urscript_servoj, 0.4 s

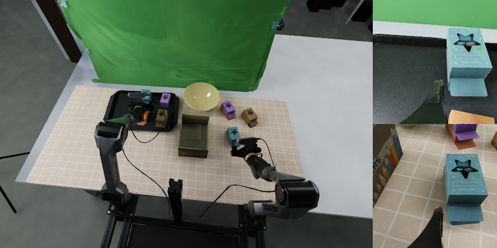R joints 3 80 -15 -15 -27 10, 307 -242 87, 80 19 -56, 23 -97 0, 74. L joints -2 116 -63 -26 -17 20, 525 299 86, 84 9 -53, 10 -99 -1, 75. Camera -170 11 982, 54 3 -84, 8 -100 2
servoj([0.0597, 1.3972, -0.2536, -0.2547, -0.4724, 0.1732]) # right
rq_move(67) # right
servoj([-0.0352, 2.0180, -1.0917, -0.4548, -0.2933, 0.3566]) # left
rq_move(63) # left

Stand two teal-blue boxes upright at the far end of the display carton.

servoj([0.0793, 1.5671, -0.3071, -0.1747, -0.5927, 0.1011]) # right
rq_move(69) # right
servoj([-0.0296, 2.1146, -1.1991, -0.4436, -0.2902, 0.3495]) # left
rq_move(66) # left
